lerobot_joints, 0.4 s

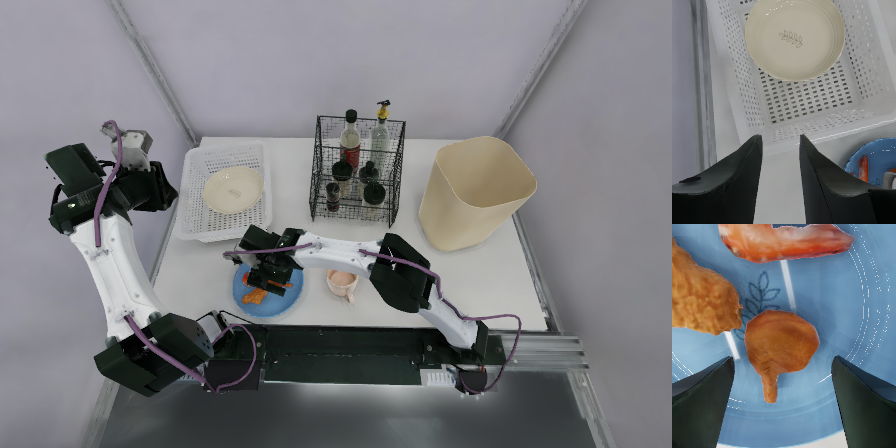R joints 69 135 110 -41 -5 -8, 178 186 27, 8 41 -91, 98 -19 0, 71. L joints 35 66 75 -50 33 25, 286 410 290, 83 -7 -56, -8 -100 0, 26. Camera -123 10 837, 51 2 -86, 2 -100 -1
{"right_j1.pos": 69.3, "right_j2.pos": 135.0, "right_j3.pos": 110.3, "right_j4.pos": -41.2, "right_j5.pos": -5.0, "right_j6.pos": -8.4, "right_grip.pos": 82, "left_j1.pos": 35.0, "left_j2.pos": 66.5, "left_j3.pos": 75.1, "left_j4.pos": -50.1, "left_j5.pos": 32.7, "left_j6.pos": 24.7, "left_grip.pos": 30}

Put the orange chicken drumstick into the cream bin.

{"right_j1.pos": 69.4, "right_j2.pos": 135.3, "right_j3.pos": 109.6, "right_j4.pos": -38.3, "right_j5.pos": -4.8, "right_j6.pos": -7.8, "right_grip.pos": 83, "left_j1.pos": 35.0, "left_j2.pos": 66.5, "left_j3.pos": 75.1, "left_j4.pos": -50.1, "left_j5.pos": 32.7, "left_j6.pos": 24.7, "left_grip.pos": 30}
